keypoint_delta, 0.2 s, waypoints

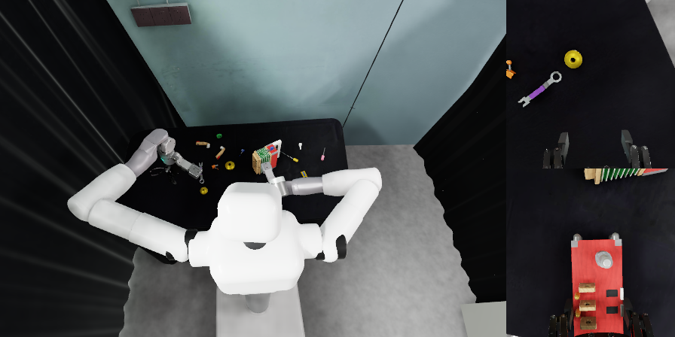R 83 1226 507, -8 97 22, 94 0 33, 60. L -337 1105 572, 0 100 0, -45 0 -89, 69. Camera 1278, 0 88 48, 100 0 0

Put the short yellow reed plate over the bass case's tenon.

R490475508532499510451499493 L500500500498500496502500504
